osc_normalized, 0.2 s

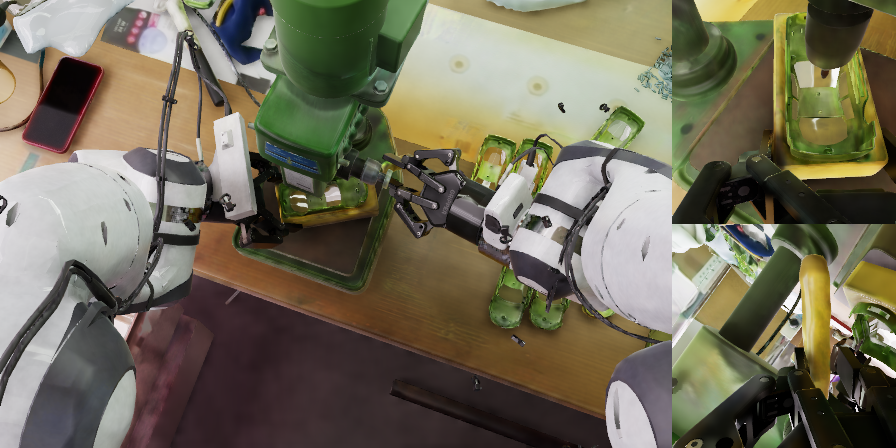R 477 -79 149, 56 78 -27, -74 32 -60, 28. L 453 61 73, 13 -73 -67, -99 -17 -1, 74. Camera 104 0 1097, 29 0 -96, -1 -100 0

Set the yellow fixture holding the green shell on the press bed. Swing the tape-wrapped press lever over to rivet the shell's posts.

[-0.001, 0.001, 0.004, 0.000, 0.000, 0.000, -0.18, -0.023, 0.085, 0.005, -0.005, 0.006, -0.145, 0.23]
